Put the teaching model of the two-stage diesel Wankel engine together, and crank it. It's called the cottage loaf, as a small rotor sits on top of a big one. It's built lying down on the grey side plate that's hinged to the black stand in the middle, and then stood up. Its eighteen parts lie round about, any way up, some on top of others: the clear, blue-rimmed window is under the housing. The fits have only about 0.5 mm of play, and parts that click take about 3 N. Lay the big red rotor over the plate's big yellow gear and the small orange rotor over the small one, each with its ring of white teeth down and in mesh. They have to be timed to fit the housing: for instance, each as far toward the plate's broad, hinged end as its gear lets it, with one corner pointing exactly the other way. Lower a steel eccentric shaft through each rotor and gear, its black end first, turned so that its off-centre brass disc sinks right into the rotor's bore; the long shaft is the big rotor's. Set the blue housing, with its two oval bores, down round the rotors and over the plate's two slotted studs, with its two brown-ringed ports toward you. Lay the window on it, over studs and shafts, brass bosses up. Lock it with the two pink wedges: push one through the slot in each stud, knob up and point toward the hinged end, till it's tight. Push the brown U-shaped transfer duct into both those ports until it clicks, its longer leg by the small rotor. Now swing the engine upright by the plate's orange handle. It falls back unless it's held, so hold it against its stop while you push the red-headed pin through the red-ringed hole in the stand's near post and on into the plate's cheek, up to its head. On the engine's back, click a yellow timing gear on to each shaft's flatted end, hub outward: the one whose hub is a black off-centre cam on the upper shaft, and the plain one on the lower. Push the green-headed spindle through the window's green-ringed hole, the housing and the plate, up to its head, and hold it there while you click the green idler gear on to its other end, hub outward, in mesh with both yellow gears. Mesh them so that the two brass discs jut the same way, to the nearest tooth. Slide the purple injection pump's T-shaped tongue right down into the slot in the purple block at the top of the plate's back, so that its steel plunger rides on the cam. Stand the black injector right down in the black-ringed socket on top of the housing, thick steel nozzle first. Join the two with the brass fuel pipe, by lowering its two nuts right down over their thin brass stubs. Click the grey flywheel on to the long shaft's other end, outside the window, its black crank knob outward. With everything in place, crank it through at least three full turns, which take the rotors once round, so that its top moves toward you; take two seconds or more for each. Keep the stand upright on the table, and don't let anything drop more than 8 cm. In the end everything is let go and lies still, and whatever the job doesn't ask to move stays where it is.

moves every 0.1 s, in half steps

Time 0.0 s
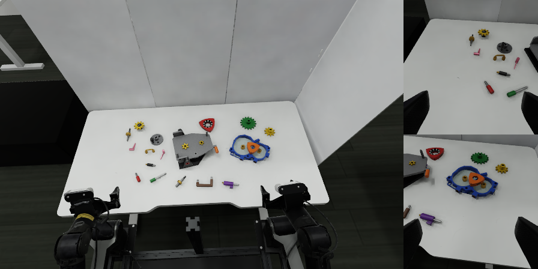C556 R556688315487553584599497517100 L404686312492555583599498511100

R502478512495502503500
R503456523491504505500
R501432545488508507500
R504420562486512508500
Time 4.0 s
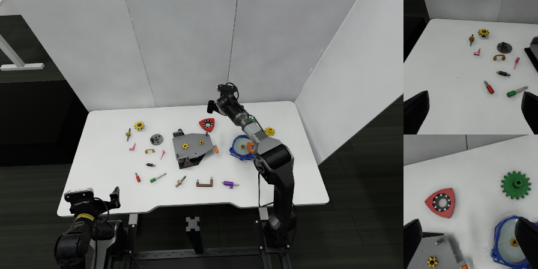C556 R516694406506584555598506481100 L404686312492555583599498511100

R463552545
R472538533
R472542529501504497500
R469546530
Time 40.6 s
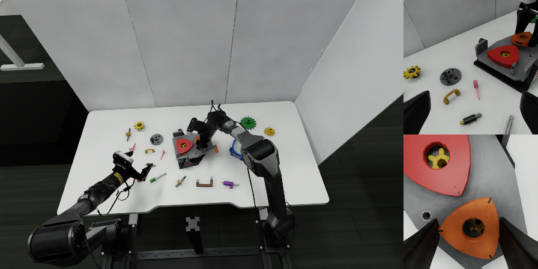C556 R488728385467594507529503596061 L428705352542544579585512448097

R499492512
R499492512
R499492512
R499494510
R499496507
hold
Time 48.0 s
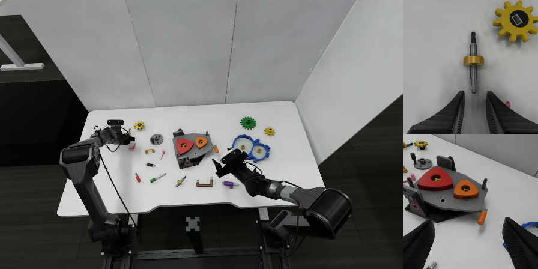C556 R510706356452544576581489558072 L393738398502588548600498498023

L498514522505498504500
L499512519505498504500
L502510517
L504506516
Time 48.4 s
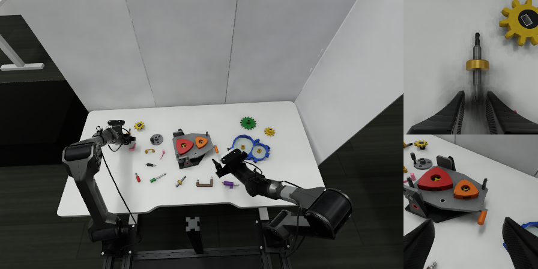C556 R510706356452544576581489558072 L392741400501588548600499500023

L504506516
L502508517
L503504514
L504500512
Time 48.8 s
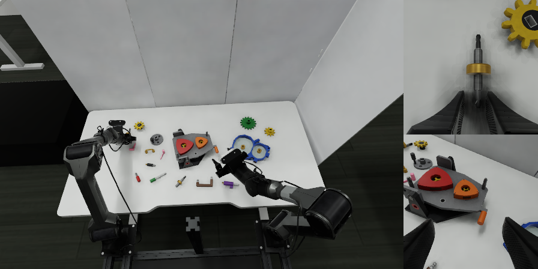C556 R510706356452544576581489558072 L392743401500588548600499500023

L504498507505502502492
L504498507504502503492
L503498505
L503498505
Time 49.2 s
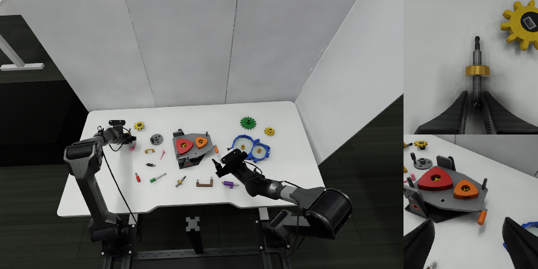C556 R510706356452544576581489558072 L392743402501587549600499500016

L502498504
L504498503
L503500501502500499485
L502500499500500500485
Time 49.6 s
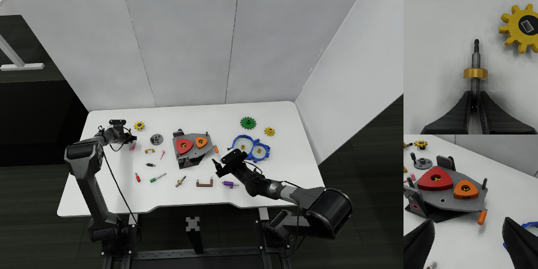C556 R510706356452544576581489558072 L393742402500587550600500500009

L499502498500500500492
L499502498500500500492
L499500498500500500492
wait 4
L504478495498498496492
L507454492497496495492
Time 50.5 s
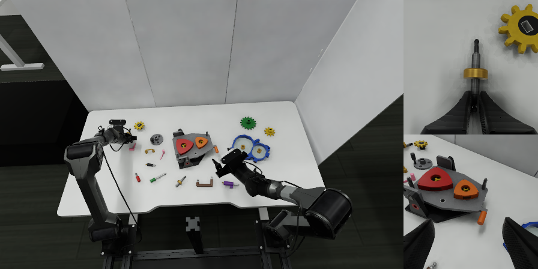C556 R510706356452544576581489558072 L393742402500587550600500500009

L528446467490482478492
L546444446483468464492
L571454430477456449492
L589462420473450442492
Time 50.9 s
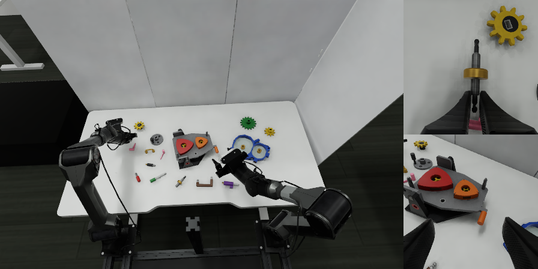C556 R510706356452544576581489558072 L398734396506589544598486515009

L602462420470448436492
L610458422468448436492
L618450427468450436492
L622446432466452437492
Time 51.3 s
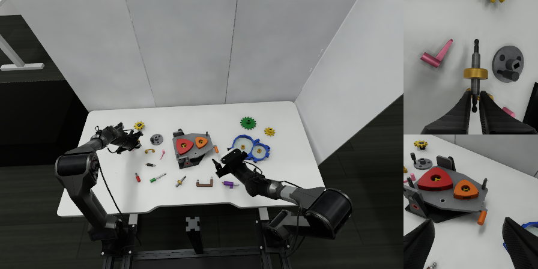C556 R510706356452544576581489558072 L416727382528590533576458551009

L625442437463454436492
L627438441460454435492
L627432450458456434492
L629430453456458435492
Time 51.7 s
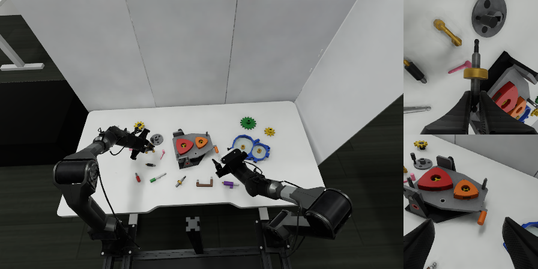C556 R510706356452544576581489558072 L435718374549583526541451577009

L627430466453460434492
L623430475451462435492
L617434494450464436492
L611436513449464439492
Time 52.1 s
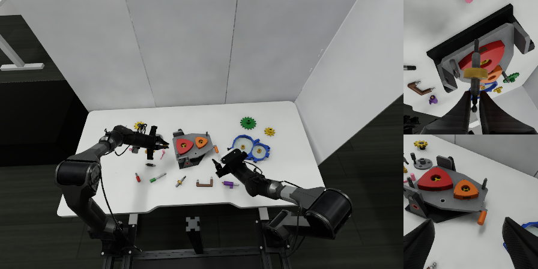C556 R510706356452544576581489558072 L454710372569569521506466594009

L600454537449466443492
L587470551449466448492
L565500553458472457492
L550520550466478466492
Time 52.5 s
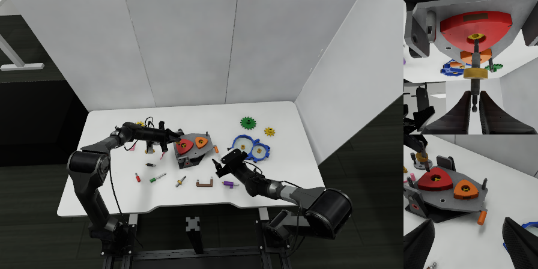C556 R510706356452544576581489558072 L465710380580556521480493598009

L532514530481490478492
L521498514491498487492
L514486504498502492492
L512482501501502493492
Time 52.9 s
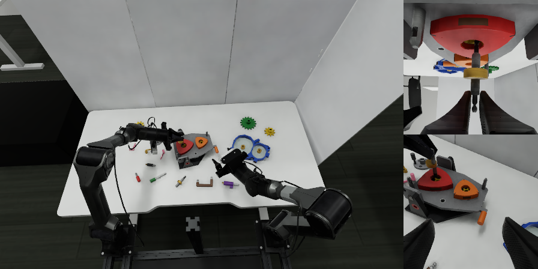C556 R510706356452544576581489558072 L467713383582554521475499597009

L513482500501504493492
L512484498499504494492
L510486497500504496492
L507490496
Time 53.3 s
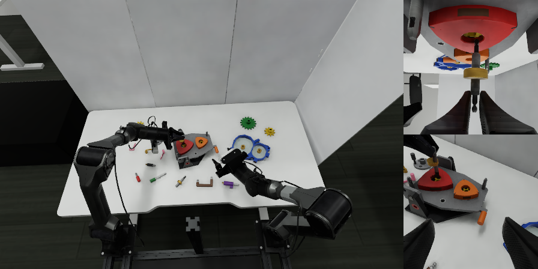C556 R510706356452544576581489558072 L468712383583552521476500597009

L504496498
hold
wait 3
L502502499496500497492
L501506497494502497492
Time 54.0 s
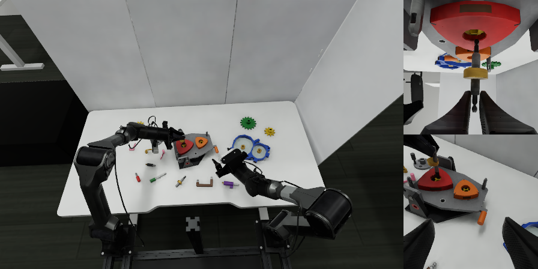C556 R510706356452544576581489558072 L469711383584551520477501597009

L501508497
L500510500
L496512502
L496512502
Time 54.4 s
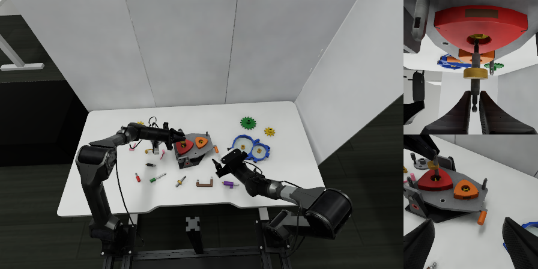C556 R510706356452544576581489558072 L470713382584551518477504597009

L496508502
L496506502
L496504502
L496504500
L496504500
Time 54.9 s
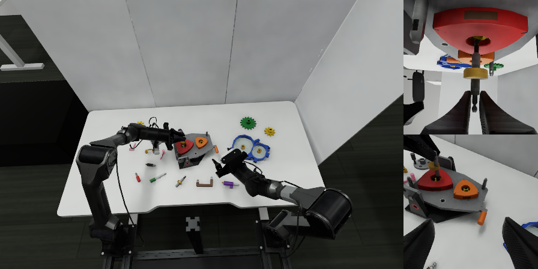C556 R510706356452544576581489558072 L470713382585550518477504597009

L496504500
L496502500
L496502500
L497504499
hold
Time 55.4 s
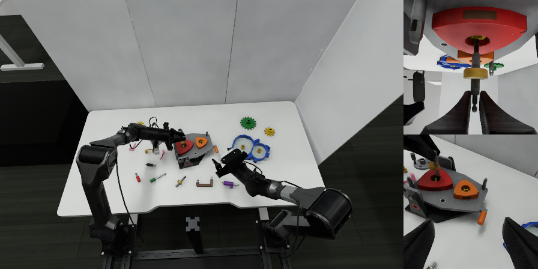C556 R510706356452544576581489558072 L470713382585550518478503597009

hold
L497506499
L498508501
L496510502
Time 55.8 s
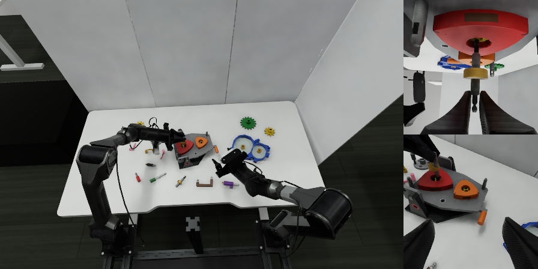C556 R510706356452544576581489558072 L470714382585550517478503597009

L496512502
L497514504
L497516504
L498516501
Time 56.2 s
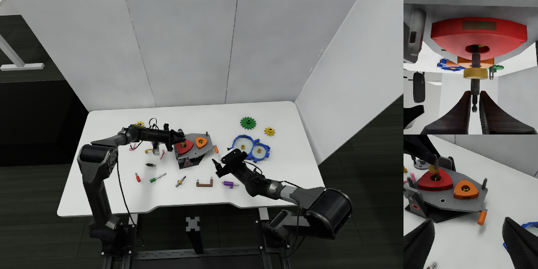C556 R510706356452544576581489558072 L469716382585550518478503597009

L498518501
L498518501
L498516501
L498518501
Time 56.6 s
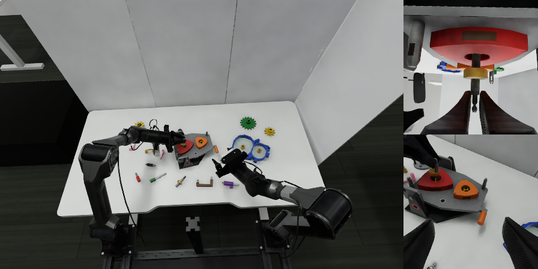C556 R510706356452544576581489558072 L469718382585550517478503597009

L498520501
L498518501
L498518501
L498520501
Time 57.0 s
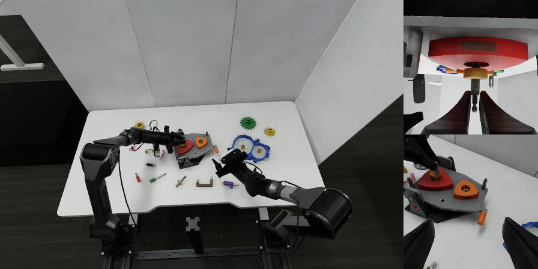C556 R510706356452544576581489558072 L469720383585550518478503597009

L498518501
L498520501
L498520501
L500518500
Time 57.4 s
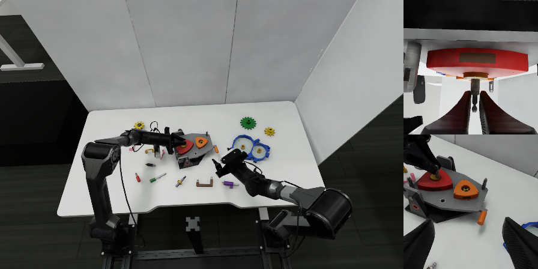C556 R510706356452544576581489558072 L469723383585550517478504597009

L500514500
L498508501
L498506501
L498504501
L498504501
L498504501
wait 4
L500502500
L500500500
L500500500500500500514
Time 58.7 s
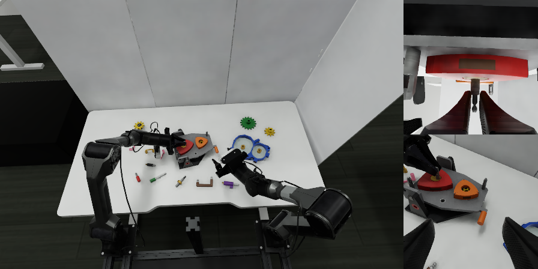C556 R510706356452544576581489558072 L469724383585550518478504597010

L498500501500500500512
L500500500500500500509
hold
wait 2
L477484492502502499500
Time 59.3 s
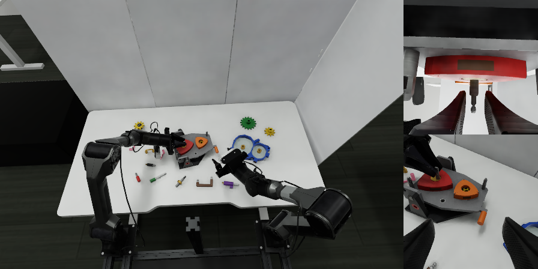C556 R510706356452544576581489558072 L469724383584550518477504597020

L455468483503504501500
L475450454518524508500
L509438427531544515500
L542446405540560519500
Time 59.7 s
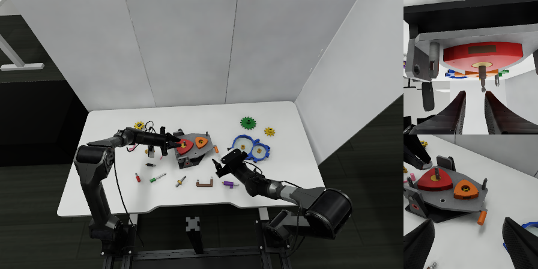C556 R510706356452544576581489558072 L465717377583554513489492599020

L558458394546570523500
L558472392547572525500
L550480394547572525500
L537488400547572525500
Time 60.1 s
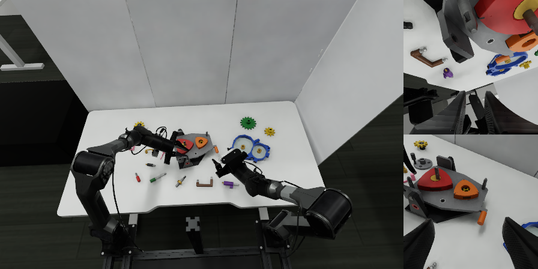C556 R510706356452544576581489558072 L475712360577563496530469590020

L528496408547572525500
L517504418550572525505
L509510425550572525505
L503516437548572526500
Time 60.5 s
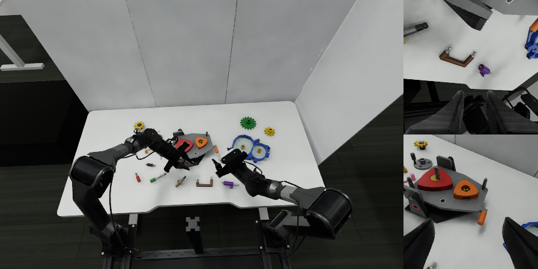C556 R510706356452544576581489558072 L478713348566574485563457565024

L497520447548572526500
L490524460546572527500
L485524472548574526500
L482526487546574527500
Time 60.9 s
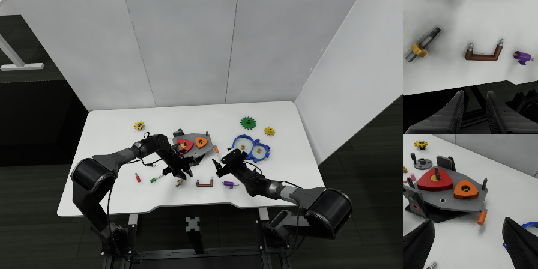C556 R510706356452544576581489558072 L476718337542588479590461516024

L481526499546574527500
L480530513545574528500
L478538523541574530500
L476544536538570532500
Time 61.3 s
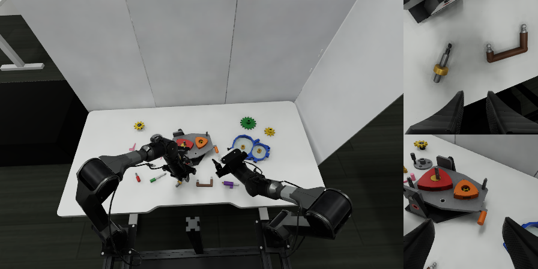C556 R510706356452544576581489558072 L472724337519597485593477470024

L477542542535566531500
L481538544529558528500
L485534544525552525500
L495518532517534516500
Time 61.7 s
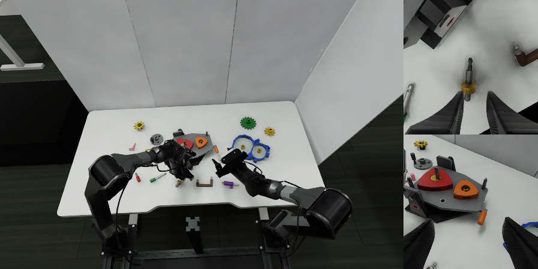C556 R510706356452544576581489558072 L467732342499600495581497441024

L503504523512518505500
L509496516508508498500
L511494512505504497500
L512494509505502497500
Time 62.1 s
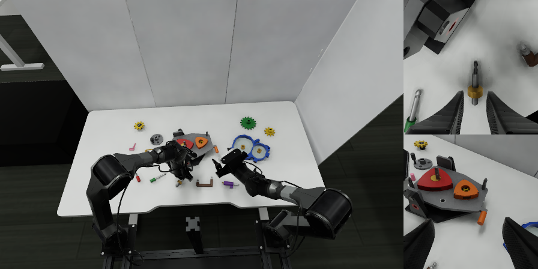C556 R510706356452544576581489558072 L467733343497600497578500437024

L512494509
L509496509
L506498506
L502498504
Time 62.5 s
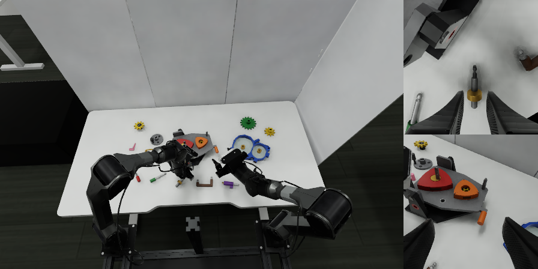C556 R510706356452544576581489558072 L468732344498600499577500436024

hold
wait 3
L500518500
L500534500
L499536498
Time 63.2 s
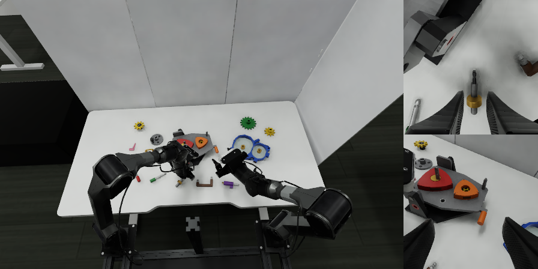C556 R510706356452544576581489558072 L469734345499600500577500436024

L495536496
L492534493
L492530493
L492528493
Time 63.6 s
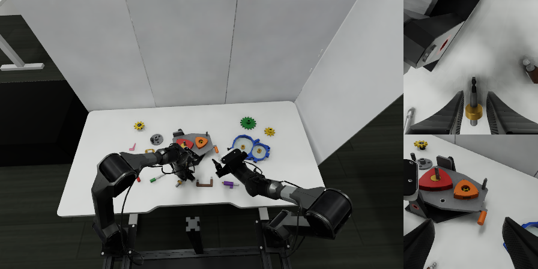C556 R510706356452544576581489558072 L469738345500600500577500436024

L492526493
L492522493
L490520494
L489522492
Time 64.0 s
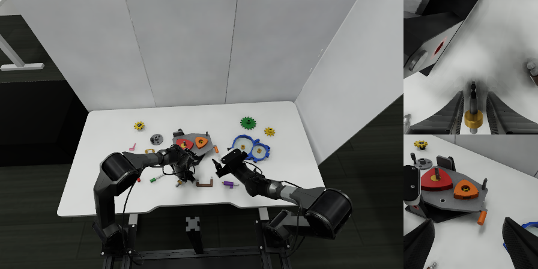C556 R510706356452544576581489558072 L469741345500600500576500436024

L489518492
L489512492
L490508494496496502495
L490506494496496502495
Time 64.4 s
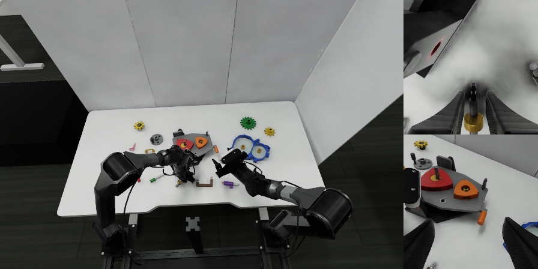C556 R510706356452544576581489558072 L469742345500600500576500435022

L490506494
L490506494
L490506494
L493504495
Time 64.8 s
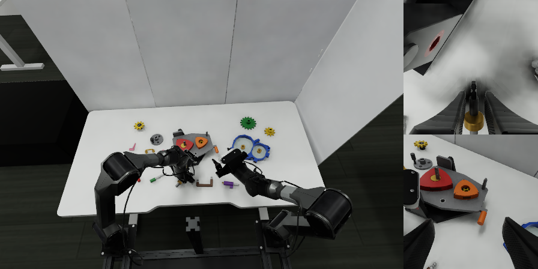C556 R510706356452544576581489558072 L469743344499600499577500436020

L496502497498498501481
L497502499500500500481
L500500500500500500491
L500500500500500500492
L500500500500500500492
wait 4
R488480502502504512491
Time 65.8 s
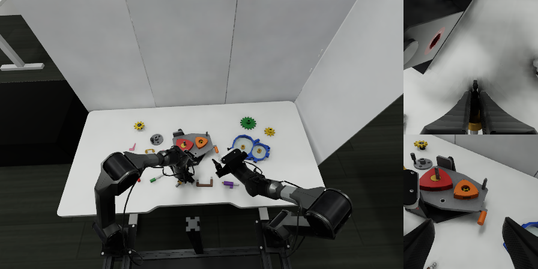C556 R510706356452544576581489558070 L468743344499600499577500436010

R475458504504506528491
R464432506505510543486 L503476501499494498492
R458414507506512554490 L505452502500488496492
R455402501505512563486 L514432509498468488492
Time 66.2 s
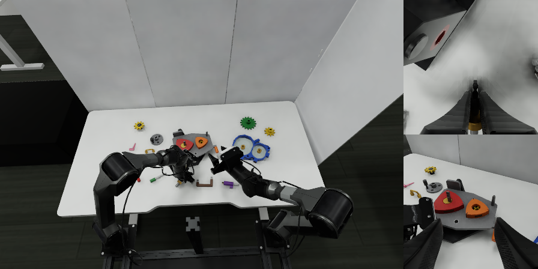C556 R503697356447532578584506555052 L468741344500600498579499439010

R456396499501512570490 L526416515497450477492
R462400493499510566486 L535416522496434468492
R470408491497508563490 L540420524494428464492
R479422491498508556486 L540422528492424464492
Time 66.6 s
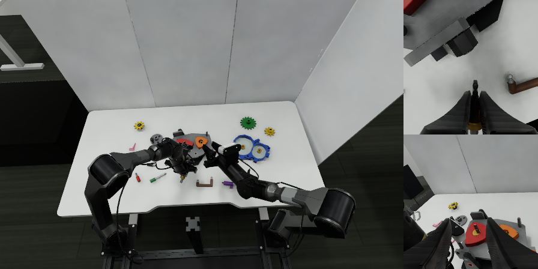C556 R496682355443513581579536550033 L472730347515599498595485472010

R484432491497506549490 L542418532491424462492
R493454495499504532500 L541412535488424461492
R499474498501504518500 L540408535487426459492
R501488502501502506500 L536404537486426457492
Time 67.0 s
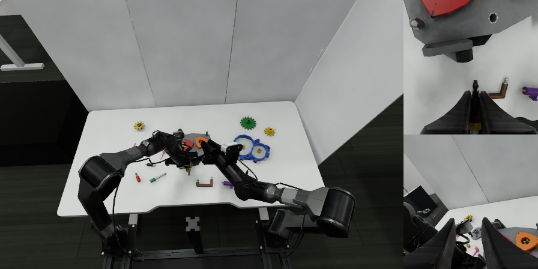C556 R494675354443505582573549548027 L477720352533594501593467516010

R501492502 L534400538485428456492
R501492502 L532394542484428454492
R501494502 L531388545483428452492
R501496502 L527382547482430450492
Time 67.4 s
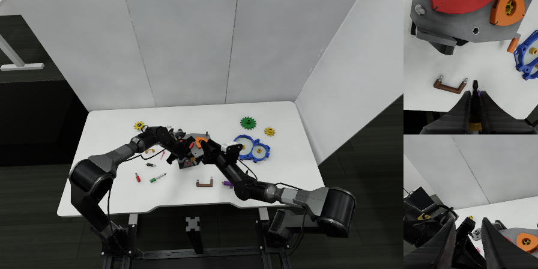C556 R494675354443504582572550548027 L480709356548587507573455551010

R503496501 L525378546481432449492
L518378542481438449492
L515380540482444450492
L510390535484452454492
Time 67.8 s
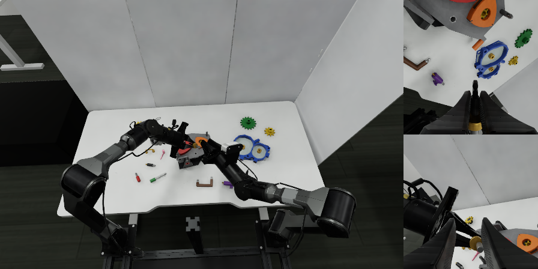C556 R494674354443504582572550548027 L482692363565574518532452581010

L507398530487460459492
L505424522494474472492
L505446513500488484492
L505462509504496491492
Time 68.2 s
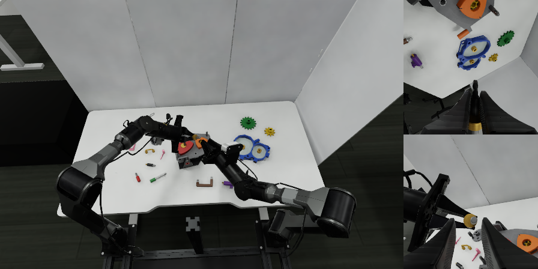C556 R494674354443504582572550548027 L482686366570567523514455588010

L506466506506498494492
L505468504506498494492
L505470504506500494492
L504474503507500496492
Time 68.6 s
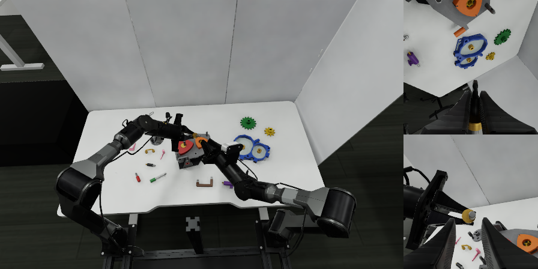C556 R494674354443504582572550548027 L482684366571566524513454588010

L503484501
L503492501
hold
hold
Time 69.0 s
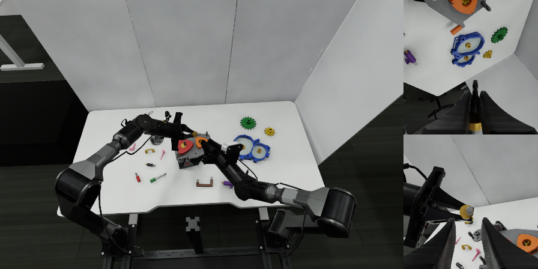C556 R495674354443504582572550548027 L482682367572565526512452587010

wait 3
R492500511499500503500
R486500524
R479502532499498503500
R476506536499496503500
